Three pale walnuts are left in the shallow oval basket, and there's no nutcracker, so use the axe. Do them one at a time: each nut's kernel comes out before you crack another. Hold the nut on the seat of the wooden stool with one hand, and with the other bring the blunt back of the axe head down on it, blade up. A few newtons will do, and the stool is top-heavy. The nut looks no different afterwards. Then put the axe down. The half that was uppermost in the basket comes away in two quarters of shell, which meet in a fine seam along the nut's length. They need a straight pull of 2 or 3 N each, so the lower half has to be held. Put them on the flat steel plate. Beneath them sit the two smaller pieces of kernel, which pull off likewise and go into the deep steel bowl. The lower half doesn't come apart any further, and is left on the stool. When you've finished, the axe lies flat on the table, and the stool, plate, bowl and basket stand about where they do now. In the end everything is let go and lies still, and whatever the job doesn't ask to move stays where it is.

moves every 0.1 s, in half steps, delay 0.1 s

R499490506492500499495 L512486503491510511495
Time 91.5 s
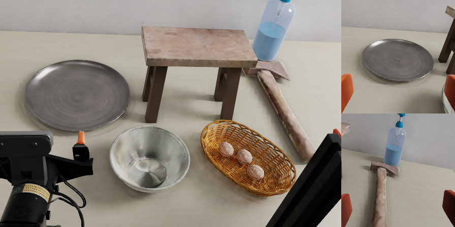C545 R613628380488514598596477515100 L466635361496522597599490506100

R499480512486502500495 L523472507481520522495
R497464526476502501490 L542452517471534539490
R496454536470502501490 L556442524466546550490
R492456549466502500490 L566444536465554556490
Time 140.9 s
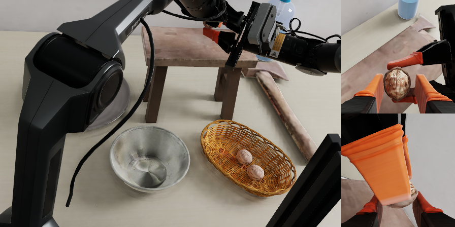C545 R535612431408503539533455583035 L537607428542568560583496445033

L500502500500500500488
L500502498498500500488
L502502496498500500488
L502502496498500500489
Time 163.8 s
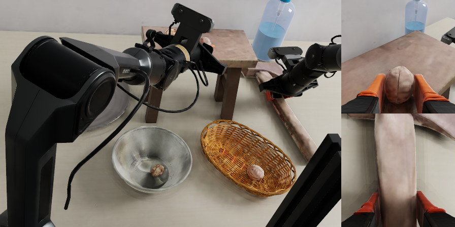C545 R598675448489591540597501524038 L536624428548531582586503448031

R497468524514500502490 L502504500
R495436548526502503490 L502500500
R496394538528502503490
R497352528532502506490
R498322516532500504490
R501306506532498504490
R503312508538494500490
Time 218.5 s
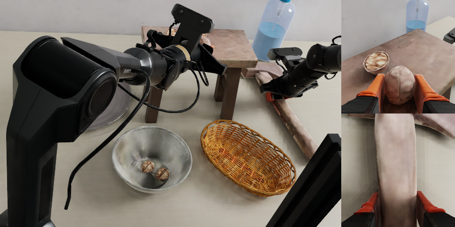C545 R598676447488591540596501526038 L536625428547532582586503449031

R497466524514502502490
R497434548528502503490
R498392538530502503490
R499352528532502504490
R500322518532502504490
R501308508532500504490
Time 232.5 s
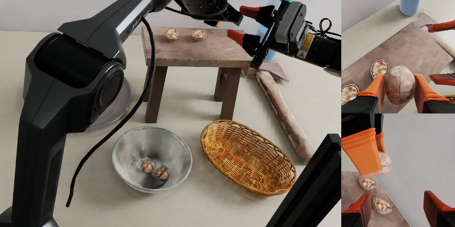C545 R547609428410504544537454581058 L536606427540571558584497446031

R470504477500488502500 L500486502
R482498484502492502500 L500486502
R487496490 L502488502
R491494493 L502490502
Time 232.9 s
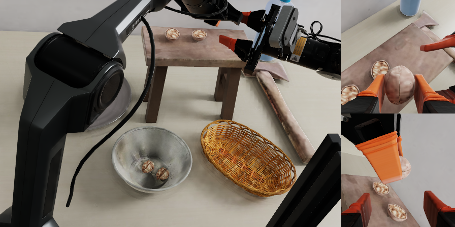C545 R544610426409504540535455583058 L536606427540570559584497446031

R493494493 L502492500
R493494493 L500492500
R493494493 L500494500
R493494493 L502494500
R493494493 L502494500
R493494493 L500494500
R494494495 L500494500
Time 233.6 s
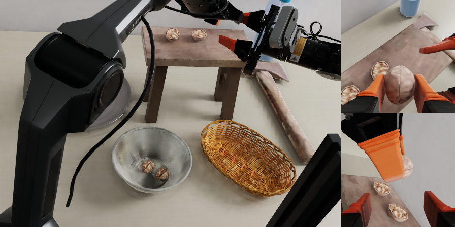C545 R544610425408503540534456583058 L536605427540570559584497446031

R496496498 L500494500
R498496500 L500494500
L500494500
L500494500
L500496500
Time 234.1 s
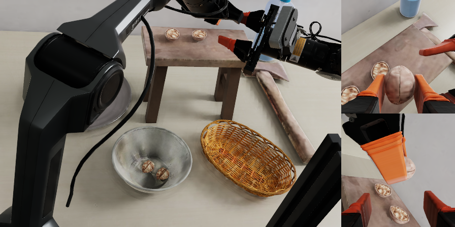C545 R544609425408503539534455583058 L536605427540570559584497446031

hold
hold
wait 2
R493492505
R485486508
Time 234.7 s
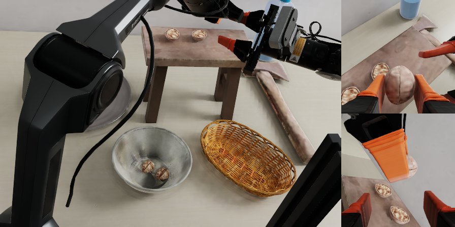C545 R543609425408503539534455583058 L536604427541569560584497446031

R474482513
R470482519
R471490521
R473498521496504500500
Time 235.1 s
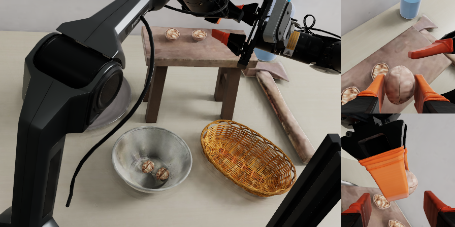C545 R539606426407501537532454583058 L536604427541569560584497446031

R482502520496506500500
R486504519496506500500
R492502517496506500500
R496502514496506500500
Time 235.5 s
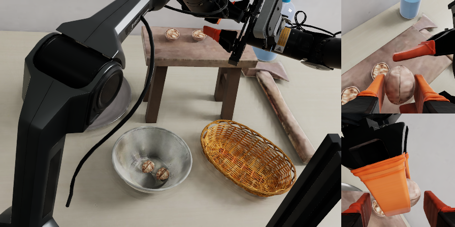C545 R534606427407502537532454583058 L536604427540569560584497446031

R501502512
R503502510
R503500510
R503500510
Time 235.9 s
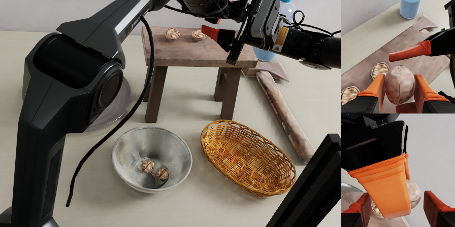C545 R534606428407502537532454583058 L536604427540569560584497446031

R503500510
R503502510
R503502510
R503502508
R503500506
R504500504
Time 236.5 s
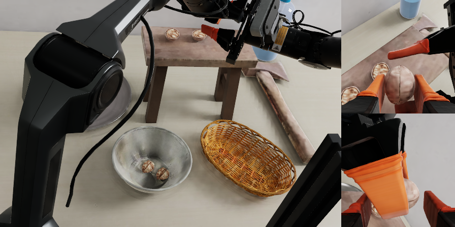C545 R534606428408502538533455583058 L536604427540569560584497446031

R502500504
hold
hold
hold
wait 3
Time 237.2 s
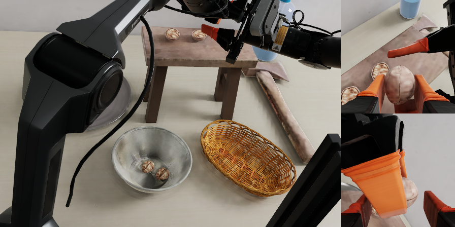C545 R534607429408503539534455583058 L536604427540569560584497446031

hold
hold
R500498500502500500494
R500500500500498500494
R500500500500498500488
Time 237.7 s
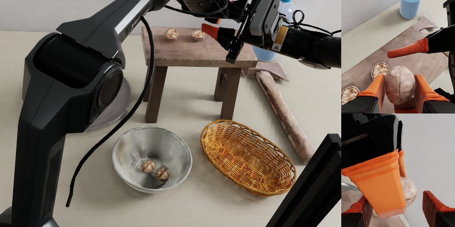C545 R534606429408502539534455583053 L536604427540569560584497446031

R500500498500498500488
R498502496502498498488
R498502496502498498488
R498504496502498498488
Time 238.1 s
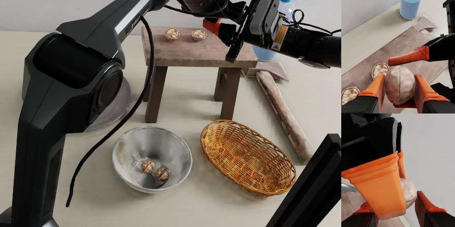C545 R534606429408502539534456583036 L536604428541569560584497446031

R500502496502498498488
R500502498502498498494
R500504498502498498494
R500502498502498498494
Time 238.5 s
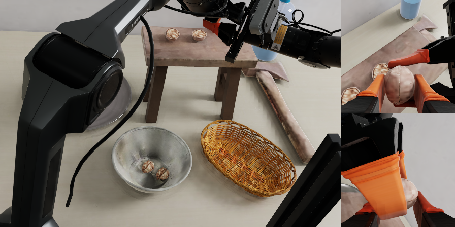C545 R534606429408502539534456583036 L536604428541569560584497446031

R500502496502498498504
R500502496
R500502498
R500502496
R500502496
R500502498
R500504498
R500502498
R500502496
R500502496
R500502496
R500502498
R500502496 L500500500500500500514
L500498500500500500509
R502508500
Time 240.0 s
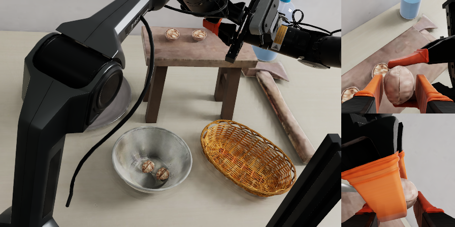C545 R534606429408502539534456583036 L536604427541569560584497446042

R506514505
R507518507
R509518507
R508512503
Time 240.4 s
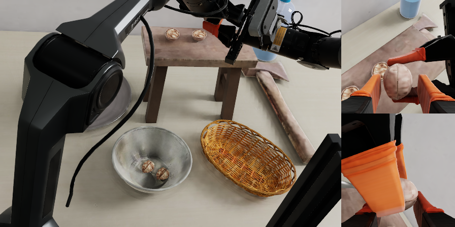C545 R534609430408503539534456583036 L536605427540570559584497446040

R506506499
R502500496
R501496494
R501498494
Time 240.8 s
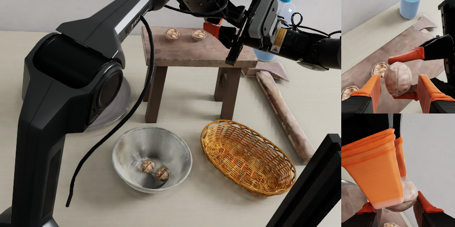C545 R535609431408503539534455583036 L536604427541569560584497446040

R501498494
R501498494
R501498494
R501498494
R500498496
R500498496
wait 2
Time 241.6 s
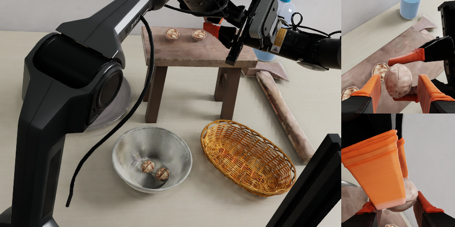C545 R535609430408503539533455583036 L536604427541569560584497446040

hold
L500500500500500500494
L500502500500500500494
L500502500500500500488
L500502500500500500488
L500500500500500500488
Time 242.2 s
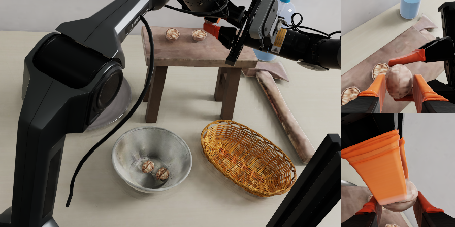C545 R535609430408503538533455583036 L536604427541569560584497446029

L500500500500500500488
L500502500500500500494
L500502500500500500494
L498486498502500500494
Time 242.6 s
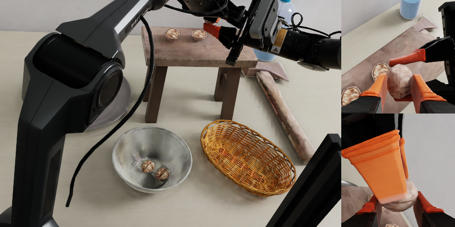C545 R535609430408503538533455583036 L536604427541569560584497446028

L497472494504500498504
L493458489506500497500
L491444487508500497500
R502504502 L490430483511500495500
